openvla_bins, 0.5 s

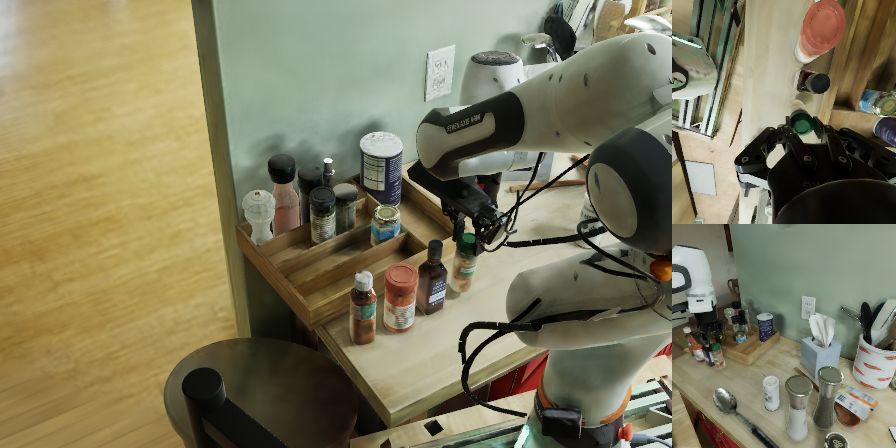R 224 30 1269, 0 77 64, -63 -50 60, 44. Camera 984, -1 -75 -66

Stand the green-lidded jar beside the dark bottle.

128 132 132 128 128 127 10
